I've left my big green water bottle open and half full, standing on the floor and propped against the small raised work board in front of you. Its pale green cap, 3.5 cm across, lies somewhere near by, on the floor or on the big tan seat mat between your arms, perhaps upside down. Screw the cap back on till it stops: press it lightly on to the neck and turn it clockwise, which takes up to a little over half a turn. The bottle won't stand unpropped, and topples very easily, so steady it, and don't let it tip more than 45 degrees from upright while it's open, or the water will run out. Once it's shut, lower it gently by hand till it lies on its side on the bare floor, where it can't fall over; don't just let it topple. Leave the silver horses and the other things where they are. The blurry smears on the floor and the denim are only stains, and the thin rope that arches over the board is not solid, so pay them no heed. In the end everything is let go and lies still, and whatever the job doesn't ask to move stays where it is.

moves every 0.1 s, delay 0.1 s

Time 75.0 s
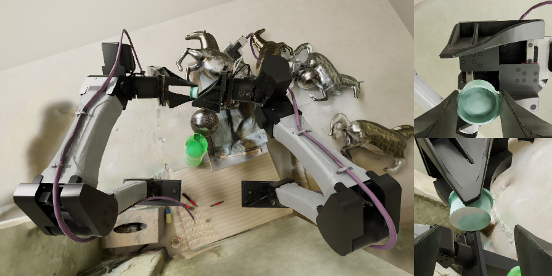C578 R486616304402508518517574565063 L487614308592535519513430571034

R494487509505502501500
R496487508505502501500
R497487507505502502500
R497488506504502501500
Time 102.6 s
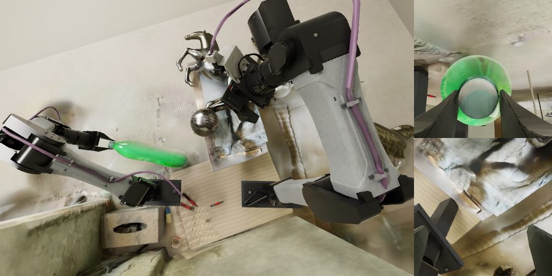C578 R521617297467594507547510588086 L380706284533594497516497599034

L484538498504498501490
L487537498504497501490
L488535500504497501490
L491529501503497500490
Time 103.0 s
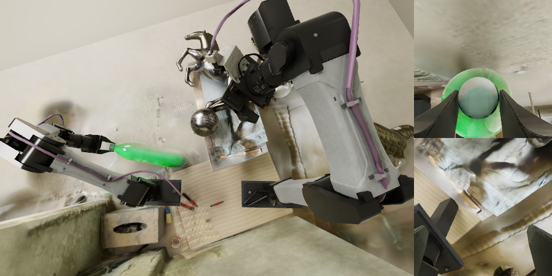C578 R521617297467594507547510588086 L376717283530596499515496599034

L494526500503497500490
L494522501503497500490
L496520500502497499490
L497517500502497499490
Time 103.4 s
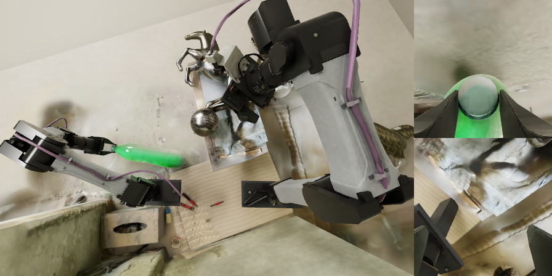C578 R521617297467594507547510588086 L373725282527596501515495599034

L497516500502497499490
L498514500502497499490
L498515500502497499490
L498514501502496499490
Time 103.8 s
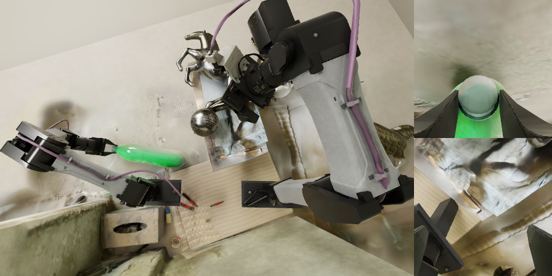C578 R521617297467594507547510588086 L373728282526597501514495599034

L498514500502496499490
L499513500502496499490
L499511501502497498490
L500508501502497498490
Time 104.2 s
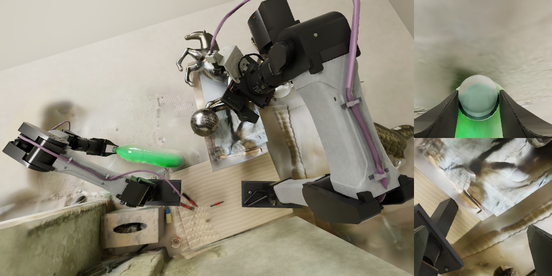C578 R521617297467594507547510588086 L372731282525597502514494599034

L500506501502497498490
L500506501502497498490
L500506501502497498490
L500506501502497498490
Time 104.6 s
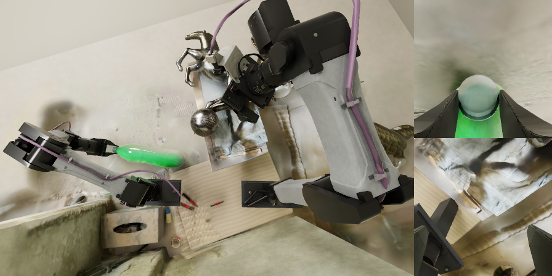C578 R521617297467594507547510588086 L372731282525597502514494599034

L501504501502497498490
L501503502501497498490
L501503502
L501502502
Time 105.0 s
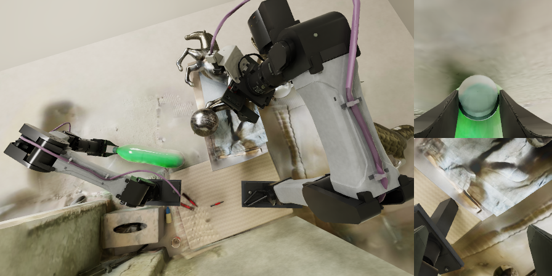C578 R521617297467594507547510588086 L372732282526597503513493599034

L501500502
L501500502
L501500502
L501500502
L501500502
L501500502
L501500502
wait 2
L501500502501499500540
L501500501501499500540
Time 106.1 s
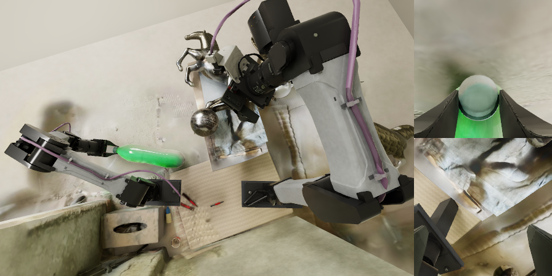C578 R521617297467594507547510588086 L372732282526596504511493599037

L501500500500501500539
L500501493498506501509
L499502491497508502500
L498502491498508503500
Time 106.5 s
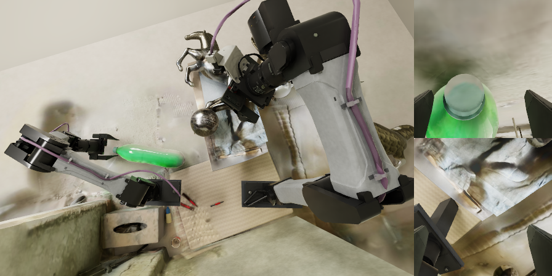C578 R521617297467594507547510588086 L372732285528596508504490599079

L498502491498507503500
L500501493498505501500
L501477493498504501500
L502454494
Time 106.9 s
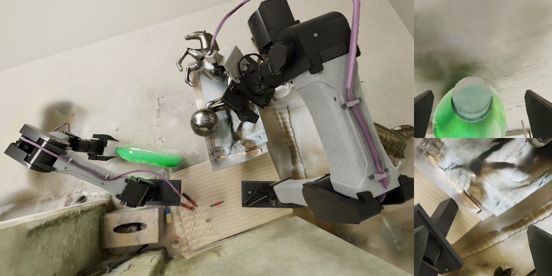C578 R521617297467594507547510588086 L372732283527596505510492599079

L500433496500501501505
L490420502502500504505
L487419503503499505505
L493422500502499504500
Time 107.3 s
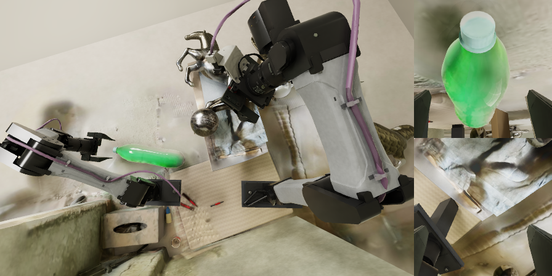C578 R521617297467594507547510588086 L373711282528596503512493599085

L497449498502499503500
L498472499502499503500
L501488498
L503492497
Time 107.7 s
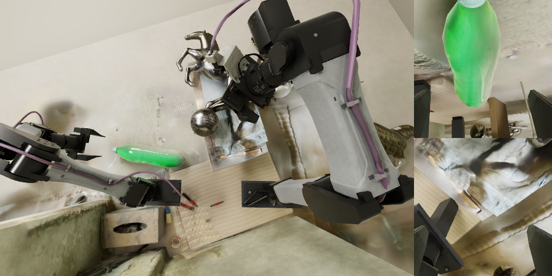C578 R521617297467594507547510588086 L371700282526596504512492599086

L501491498
L501491498
L500491499
L498492500
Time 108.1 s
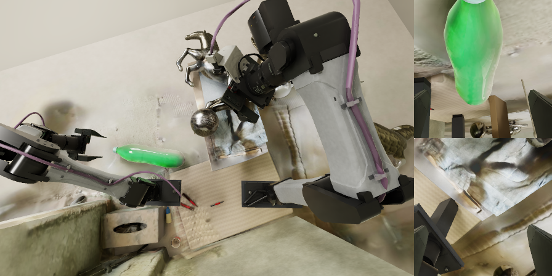C578 R521617297467594507547510588086 L372700281527596504512492599086

L499495501
hold
hold
hold
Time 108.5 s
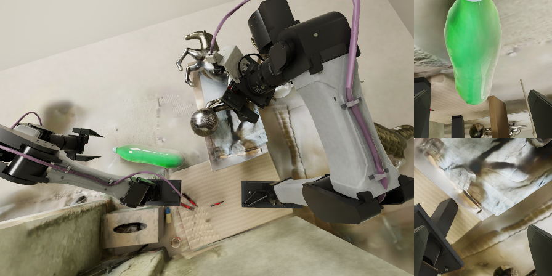C578 R521617297467594507547510588086 L372698281525597505512492599086

hold
hold
hold
hold
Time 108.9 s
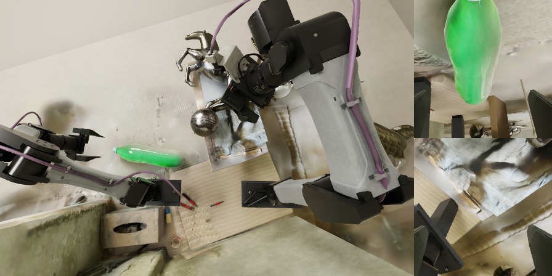C578 R521617297467594507547510588086 L372698281526597505512492599086

hold
hold
hold
hold
